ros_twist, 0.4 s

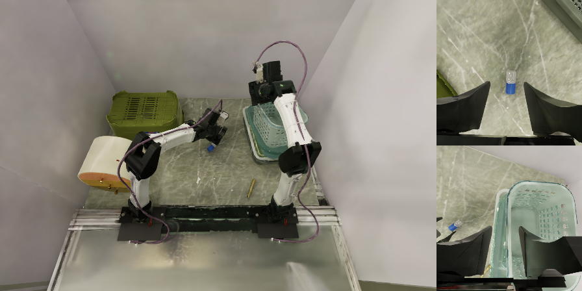R 465 -222 286, 70 9 -70, 26 -96 13, 51. L 383 -15 100, 56 -38 -73, -62 -78 -7, 66. Camera -200 -4 949, 52 -3 -85, -1 -100 3

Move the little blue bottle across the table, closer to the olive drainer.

right_twist: {linear: {x: 0.000, y: 0.000, z: 0.000}, angular: {x: 0.00, y: 0.00, z: 0.00}}
right_gripper: {position: 0.050}
left_twist: {linear: {x: -0.002, y: -0.002, z: -0.007}, angular: {x: -0.03, y: 0.02, z: -0.01}}
left_gripper: {position: 0.065}
